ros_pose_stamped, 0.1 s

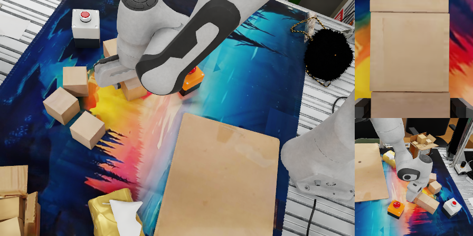R 531 -18 45, 2 -2 -100, -68 -73 0, 76. Camera 372 437 737, 1 -49 -87, -93 -32 17
pose: {position: {x: 0.5306, y: -0.0180, z: 0.0447}, orientation: {x: 0.930, y: -0.367, z: 0.010, w: 0.005}}
gripper: {position: 0.0763}

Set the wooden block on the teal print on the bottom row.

pose: {position: {x: 0.5294, y: -0.0136, z: 0.0855}, orientation: {x: 0.923, y: -0.385, z: 0.006, w: 0.000}}
gripper: {position: 0.0780}
